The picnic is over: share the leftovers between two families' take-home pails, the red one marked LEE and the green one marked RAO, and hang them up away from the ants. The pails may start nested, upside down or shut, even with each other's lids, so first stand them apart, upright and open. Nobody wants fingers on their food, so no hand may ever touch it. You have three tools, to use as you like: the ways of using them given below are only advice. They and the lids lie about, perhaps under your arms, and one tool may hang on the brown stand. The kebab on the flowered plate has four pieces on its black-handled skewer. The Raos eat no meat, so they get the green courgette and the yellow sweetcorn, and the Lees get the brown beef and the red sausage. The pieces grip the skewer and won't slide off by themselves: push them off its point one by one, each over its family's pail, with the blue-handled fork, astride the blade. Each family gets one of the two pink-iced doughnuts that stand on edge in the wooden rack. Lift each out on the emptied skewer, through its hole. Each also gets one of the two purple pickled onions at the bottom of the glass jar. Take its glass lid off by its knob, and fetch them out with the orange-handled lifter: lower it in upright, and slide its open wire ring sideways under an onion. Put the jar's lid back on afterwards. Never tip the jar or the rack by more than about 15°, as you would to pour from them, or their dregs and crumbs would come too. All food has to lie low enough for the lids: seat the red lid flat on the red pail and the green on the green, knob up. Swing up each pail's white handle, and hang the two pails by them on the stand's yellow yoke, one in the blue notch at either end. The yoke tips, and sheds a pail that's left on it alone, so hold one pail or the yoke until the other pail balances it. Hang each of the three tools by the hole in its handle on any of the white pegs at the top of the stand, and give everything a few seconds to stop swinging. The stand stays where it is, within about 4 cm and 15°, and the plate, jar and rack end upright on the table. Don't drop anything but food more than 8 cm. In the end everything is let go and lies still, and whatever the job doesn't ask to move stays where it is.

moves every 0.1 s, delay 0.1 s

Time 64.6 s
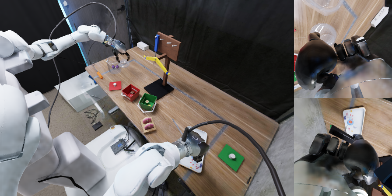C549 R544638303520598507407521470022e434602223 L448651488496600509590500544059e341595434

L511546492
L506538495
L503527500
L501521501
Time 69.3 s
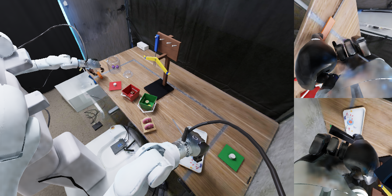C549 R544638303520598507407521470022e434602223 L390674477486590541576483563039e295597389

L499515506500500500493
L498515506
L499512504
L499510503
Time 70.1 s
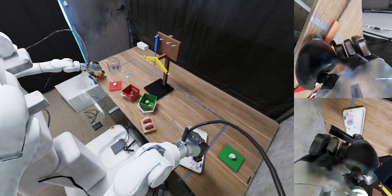C549 R544638303520598507407521470022e434602223 L389681480487590541576482563028e297599390

L499507504
L499505502
L500502501500500500475
L500502500500500500475
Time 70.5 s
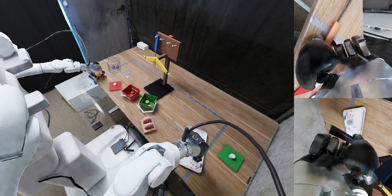C549 R544638303520598507407521470022e434602223 L389683481487590541575482563025e298600391

L500502500500500500481
L499502500500500501481
L499501500500500501481
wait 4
L500486499
L500471499
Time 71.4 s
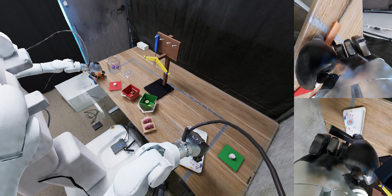C549 R544638303520598507407521470022e434602223 L388683481486590541575483563023e298599391

L505449504499499496490
L508436508498497493490
L511428512497495488490
L513426513495493484490
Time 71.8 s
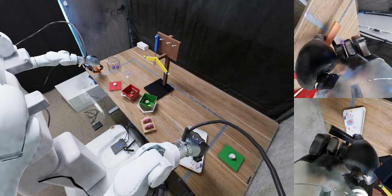C549 R544638303520598507407521470022e434602223 L391661481493594534571481568023e294595391

L514427515493490482490
L516427517493489480490
L518428518492489478490
L518429517490488476490
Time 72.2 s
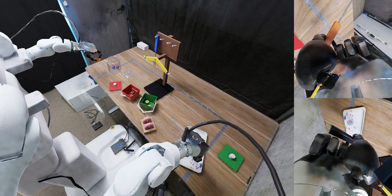C549 R544638303520598507407521470022e434602223 L396638484512597521556476579023e295597391

L518433518490487475490
L519437517490487475490
L520444515489487475490
L521447515489487475490
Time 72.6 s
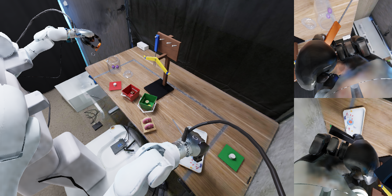C549 R544638303520598507407521470022e434602223 L404614490542590509531476592023e302603394

L521455514488487475490
L522460512488487475490
L522467511488487475490
L523471511489488475490
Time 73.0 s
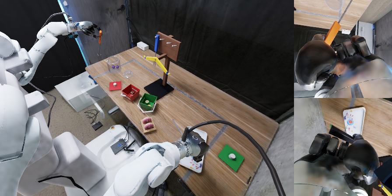C549 R544638303520598507407521470022e434602223 L411598496569572505505489599023e313613396

L521481510490489477490
L519488509491490479490
L514494506493492484490
L511496504495494488490
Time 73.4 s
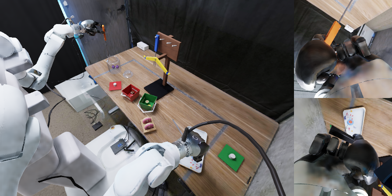C549 R544638303520598507407521470022e434602223 L419593500587549508488505599023e327621396

L506496503497497493490
L502496501
L499496501
L498497501
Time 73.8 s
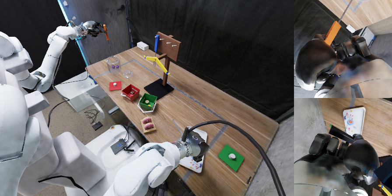C549 R544638303520598507407521470022e434602223 L421593501590543509486510598023e333624394

L498497501
L499497501
L499497501
L499498501
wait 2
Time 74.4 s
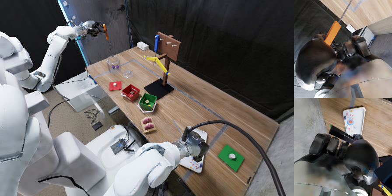C549 R544638303520598507407521470022e434602223 L421592501590542509485510598023e333625393

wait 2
L500515500501499501490
L500531500502498501490
L499551503498498500490
L496559506496499499490
L493555510494499498490
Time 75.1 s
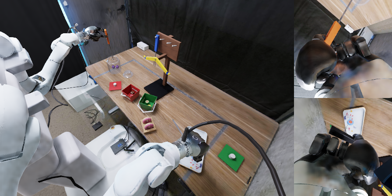C549 R544638303520598507407521470022e434602223 L420604502590541512483508598023e333626387

L491550513492499497490
L489540512493500497490
L487533510494500498490e496499500
L489526506496499499490
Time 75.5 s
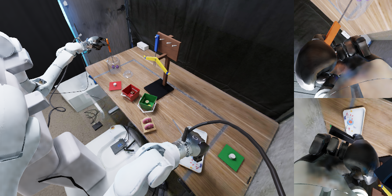C549 R544638303520598507407521470022e434602223 L417622506592538509483518597023e334627383

L492521504
L496515502
L498512501
L499508500
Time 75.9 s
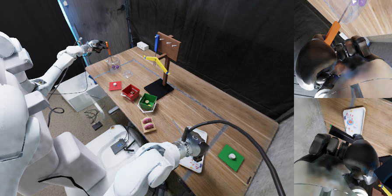C549 R544638303520598507407521470022e434602223 L415628508592538509483520596023e333627383

L500505500
L500503500
L500503499
L500503499
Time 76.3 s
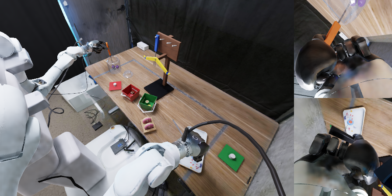C549 R544638303520598507407521470022e434602223 L415629508592538509483520596023e333627383

L500503499
L500502499
L500502499
L500502499
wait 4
L498501504
L497501507
L496501510
L495501511
L496501509501500501490
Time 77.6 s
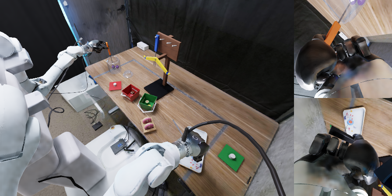C549 R544638303520598507407521470022e434602223 L414629511592537508483520596023e333627384

L498501507503500502490
L500499501505500503490
L503497497505500503490
L504494494505500503490
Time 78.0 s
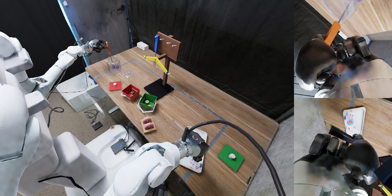C549 R544638303520598507407521470022e434602223 L414629511591540510483516597023e333627385

L504492493505500502490
L506487490505500502490
L509483487506500502490
L511478485506500501490
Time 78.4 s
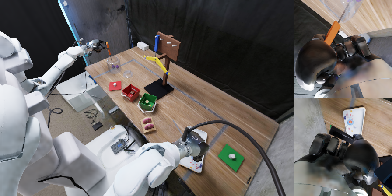C549 R544638303520598507407521470022e434602223 L416628508589543512482510598023e332627382

L511478484506500501490
L511472486505500501490
L510467487504501500490
L509460489503501499490
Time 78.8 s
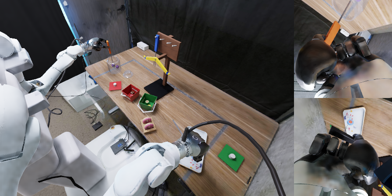C549 R544638303520598507407521470022e434602223 L419621502588545515481504598023e331627379

L508458491
L506453495
L505449497503501500490e499496522
L502448500e499495526
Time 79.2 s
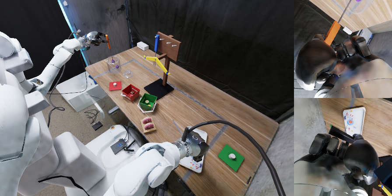C549 R544638303520598507407521470022e434602223 L422607498588545514482505598023e331626382

L501448500
L501465500
L501482501
L500494501
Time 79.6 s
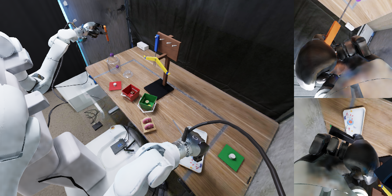C549 R544638303520598507407521470022e434602223 L422594498588545515482503598023e332625390

L500494501
L500494501
L500494501
L500495501
L500497500
hold
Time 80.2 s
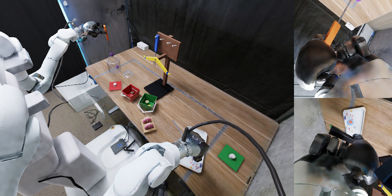C549 R544638303520598507407521470022e434602223 L422593498588544515482503598023e332625391

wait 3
L514492496500504500490
L528484492499509500490
L542480483499513499490
L547482478499514500490
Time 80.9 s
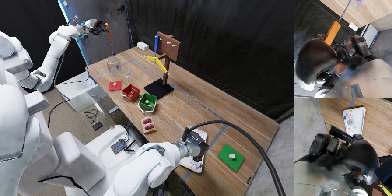C549 R544638303520598507407521470022e434602223 L429588496589544508490503599023e334624396

L548488469499515500490
L546492464500515500490
L545498459499515500490
L543499457499514500490
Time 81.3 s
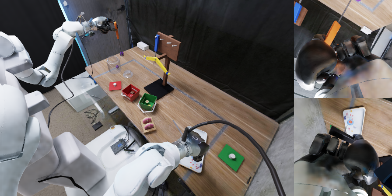C549 R544638303520598507407521470022e434602223 L448583483589544489511503599023e338622404

L541502455499513501490
L540503452499513501490e506498508
L538506451499513500490
L536508451500512500490
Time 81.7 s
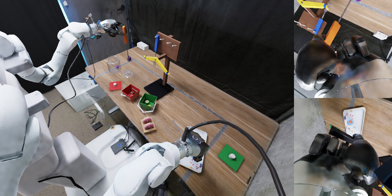C549 R544638303520598507407521470022e434602223 L464584465585545472529505596023e342621407

L534509450499511500490
L533510448499511500490
L532511448499511500490
L531513447499511500490
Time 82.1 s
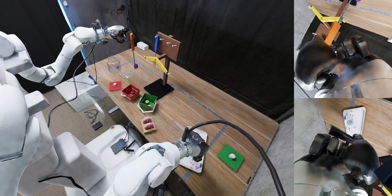C549 R544638303520598507407521470022e434602223 L477588445580545459543505590023e345622407

L530514447499510500490
L529515447499510501490e510501500
L528517446499510501490e510501500
L526518446499509500490
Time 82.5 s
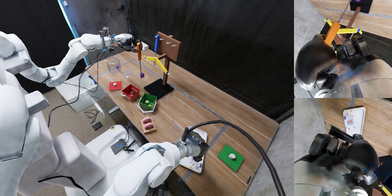C549 R544638303520598507407521470022e434602223 L488592425573544448555506583023e350624405

L525520445499509500490
L524521444499509501490
L521521448499508501490
L519520452498507500490
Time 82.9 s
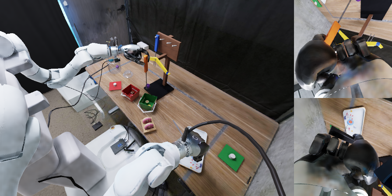C549 R544638303520598507407521470022e434602223 L498600404567544440564506576023e354625403

L515524477491505501490
L511529500485504501490
L507529525484500502490
L503527534484499502490
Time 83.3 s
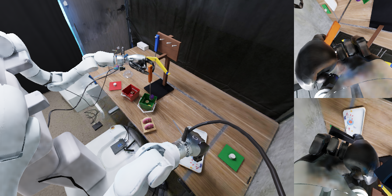C549 R544638303520598507407521470022e434602223 L503609396561535429570517569023e357627399

L502523536484499502490
L502524535483499502490
L502526533483498502490
L502526532483498501490
